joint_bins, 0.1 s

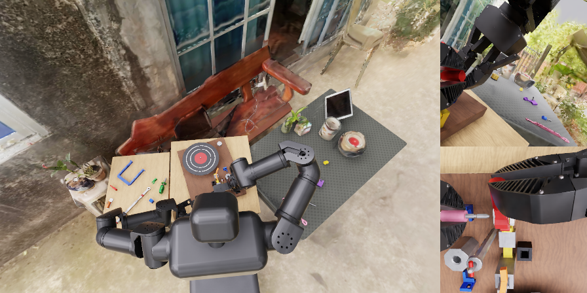R joints -116 -36 119 -141 -77 64 -3, 316 -99 90, 22 10 -97, 94 25 24, 14. L joints -40 64 -93 -130 -24 -1 19, 266 -37 121, 36 -93 -7, -47 -12 -87, 14. Camera -93 -20 1300, 49 -3 -87, -9 -100 -2

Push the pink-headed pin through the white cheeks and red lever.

128 128 128 128 128 128 128 0 127 129 128 125 129 129 127 0
